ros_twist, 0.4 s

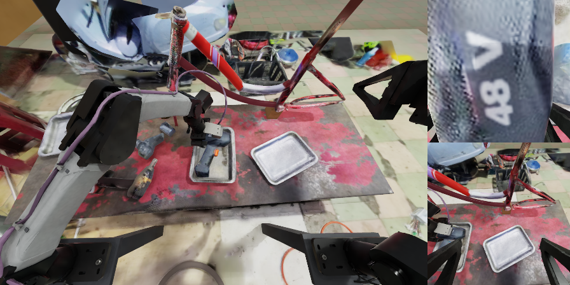R 276 -292 488, 81 0 -59, 0 -100 1, 90. L 413 33 67, -3 -22 -98, -99 13 0, 85. Camera 103 -2 641, 44 -1 -90, -2 -100 1

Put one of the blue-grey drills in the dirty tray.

right_twist: {linear: {x: 0.000, y: 0.000, z: 0.000}, angular: {x: 0.00, y: 0.00, z: 0.00}}
right_gripper: {position: 0.090}
left_twist: {linear: {x: 0.007, y: -0.007, z: -0.052}, angular: {x: -0.01, y: -0.02, z: 0.00}}
left_gripper: {position: 0.044}
